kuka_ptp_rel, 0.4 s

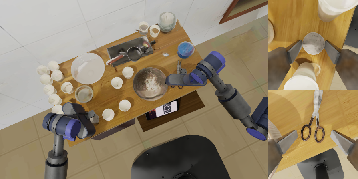R joints 132 -101 -99 -75 -12 108 47, 503 -115 32, 24 -10 -97, -38 -93 0, 79. L joints 64 77 -78 -96 -32 107 40, 476 346 17, 7 -25 -97, -97 -25 0, 52. Camera 294 187 922, 27 -8 -96, -34 -94 -1

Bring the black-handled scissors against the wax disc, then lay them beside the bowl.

R: PTP_REL {A1 0.41, A2 0.70, A3 -0.90, A4 0.21, A5 1.24, A6 0.21, A7 0.80}
R: GRIP(78.8)
L: PTP_REL {A1 -0.11, A2 0.09, A3 0.27, A4 0.09, A5 -0.05, A6 -0.17, A7 0.32}
L: GRIP(35.8)
